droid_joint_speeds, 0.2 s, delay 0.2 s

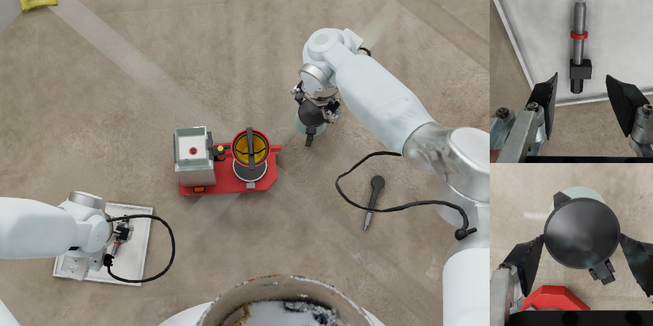R joints -5 73 -48 41 146 -18 61, 553 -177 71, 0 0 -100, -70 -71 0, 66. L joints -18 -53 121 -88 64 -5 18, 353 265 43, 16 -7 -98, 41 91 0, 42. Camera 102 24 1435, 25 -3 -97, -11 -99 0

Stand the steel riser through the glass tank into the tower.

[0.00, 0.01, 0.00, -0.03, 0.00, -0.01, 0.00, 0.18, 0.00, 0.00, 0.00, 0.00, 0.00, 0.00, 0.00, 0.56]
